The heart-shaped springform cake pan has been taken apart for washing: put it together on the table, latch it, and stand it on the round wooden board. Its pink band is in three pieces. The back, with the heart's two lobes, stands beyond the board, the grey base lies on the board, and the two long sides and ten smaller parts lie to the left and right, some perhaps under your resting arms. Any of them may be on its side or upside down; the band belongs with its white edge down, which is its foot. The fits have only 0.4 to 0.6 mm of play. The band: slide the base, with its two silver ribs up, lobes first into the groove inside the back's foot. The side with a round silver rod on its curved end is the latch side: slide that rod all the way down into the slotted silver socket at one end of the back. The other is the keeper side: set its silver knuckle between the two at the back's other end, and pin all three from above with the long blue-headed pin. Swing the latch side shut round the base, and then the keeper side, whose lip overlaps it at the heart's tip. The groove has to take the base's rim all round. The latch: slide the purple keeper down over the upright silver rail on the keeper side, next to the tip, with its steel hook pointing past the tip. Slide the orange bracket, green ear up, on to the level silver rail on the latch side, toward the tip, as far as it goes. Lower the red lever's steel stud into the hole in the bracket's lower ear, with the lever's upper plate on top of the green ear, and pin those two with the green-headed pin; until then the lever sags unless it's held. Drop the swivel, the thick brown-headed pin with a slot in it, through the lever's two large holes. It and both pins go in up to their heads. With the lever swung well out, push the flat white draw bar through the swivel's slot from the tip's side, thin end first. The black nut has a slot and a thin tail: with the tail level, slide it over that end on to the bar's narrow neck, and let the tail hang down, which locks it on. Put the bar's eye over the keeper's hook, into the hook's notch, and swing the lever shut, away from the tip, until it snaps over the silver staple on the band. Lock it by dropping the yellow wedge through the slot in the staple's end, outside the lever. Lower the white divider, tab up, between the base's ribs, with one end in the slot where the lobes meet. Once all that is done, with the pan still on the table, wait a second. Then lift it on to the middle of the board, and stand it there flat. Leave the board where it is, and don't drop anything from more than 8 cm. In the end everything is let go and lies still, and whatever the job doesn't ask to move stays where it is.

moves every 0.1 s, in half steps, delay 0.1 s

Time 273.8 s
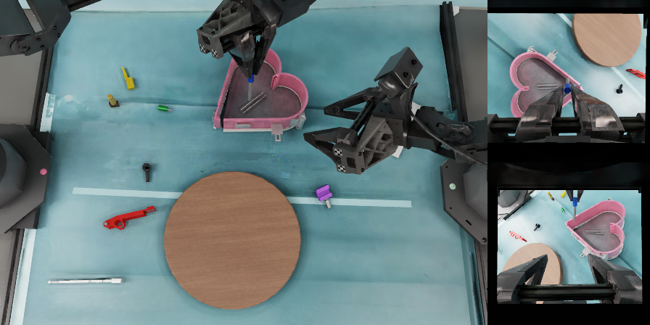C574 R531658313423555533555530578064 L506662335519583447424478439010

R534528555509478496500 L487520589531500500491
R529530553510476497500 L487522594533498499491
R526530552507478496500 L487520587530498501491
R519536555506480499500 L488518580527498500491
R513544556506476499500 L489516572525500501491
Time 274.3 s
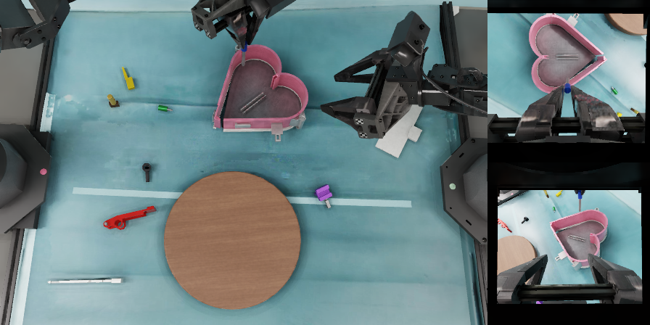C574 R537661327419553526540518590064 L503666351518593467423492437010

R510544555503480501500 L490516565522500500491
R504542561501482506500 L492512551518498500491
R493538562504478512500 L494508541513496500491
R486534565504478516500 L494506532509498500491
R481532570504480521500 L495512525505498502491
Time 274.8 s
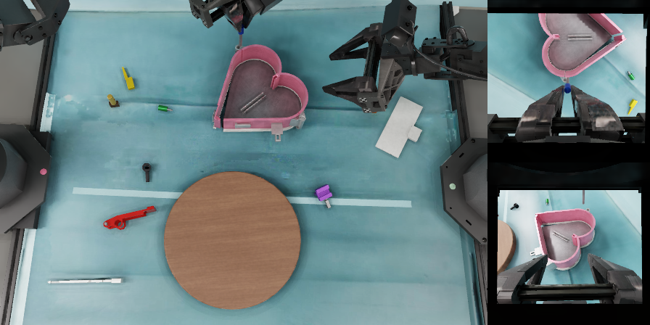C574 R539672343415550514521509597064 L502668360518596479422501438010

R478530567505480524500 L496516522
R479526560505482524500 L496518518
R478522549504486522500 L496518518
R479518539504490521500 L495520516
R481514530502492517500 L492522515
